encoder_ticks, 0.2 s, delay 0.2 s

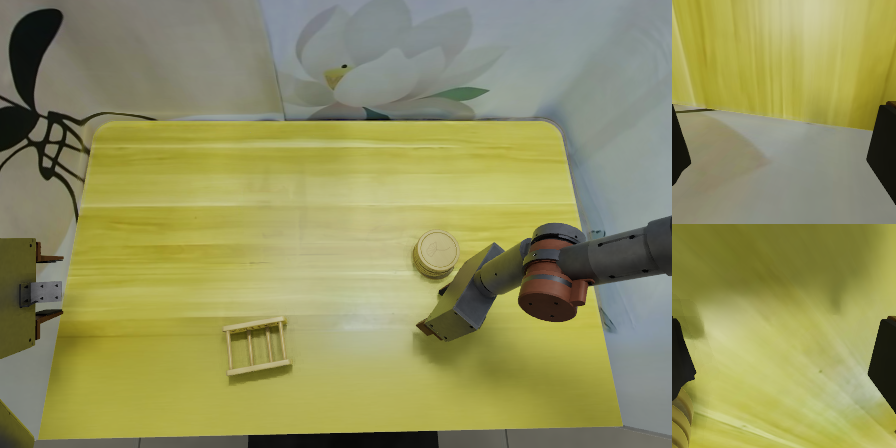R joints 8 97 -60 -88 -39 -16 12, 355 -149 45, -15 26 -95, -73 61 29, 72. L joints 62 98 -94 -120 15 130 90, 385 455 146, 29 1 -96, -96 -1 -29, 72. Camera 273 50 771, 31 -3 -95, -1 -100 3
2134,3150,1370,1050,1603,1868,2188,72,2749,3167,974,688,2214,3524,3068,72

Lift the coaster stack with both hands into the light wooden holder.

2122,3168,1381,1134,1513,1668,2300,72,2749,3167,974,688,2214,3524,3068,72
